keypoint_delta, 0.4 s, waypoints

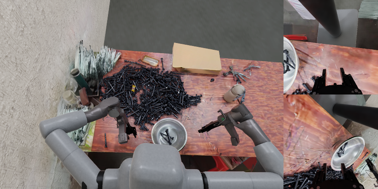R 352 1044 290, -51 86 -7, -70 -46 -54, 38. L -76 1111 264, 27 88 -39, -96 22 -17, 38. Camera 1217, -1 89 45, 100 1 0

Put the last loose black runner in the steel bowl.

R500500500503502502497498497 L360542500455487477467509479
